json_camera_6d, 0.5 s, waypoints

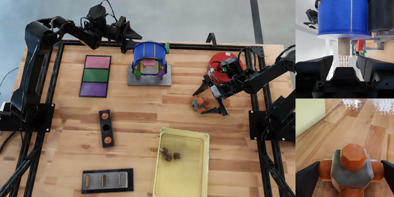R 212 20 888, -82 44 37, -34 -89 32, 79. L -34 -232 887, 93 33 -14, 1 37 93, 49. Camera 863, -1 -37 -93
{"right": {"position": [0.212, 0.020, 0.888], "rotation": [-0.466, -0.140, -0.873, -0.336, -0.885, 0.322], "gripper": 0.079}, "left": {"position": [-0.034, -0.232, 0.887], "rotation": [-0.362, 0.866, -0.344, 0.009, 0.372, 0.928], "gripper": 0.049}}

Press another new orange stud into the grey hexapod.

{"right": {"position": [0.214, 0.023, 0.889], "rotation": [-0.477, -0.151, -0.866, -0.334, -0.880, 0.337], "gripper": 0.076}, "left": {"position": [-0.034, -0.232, 0.887], "rotation": [-0.362, 0.866, -0.344, 0.009, 0.372, 0.928], "gripper": 0.050}}
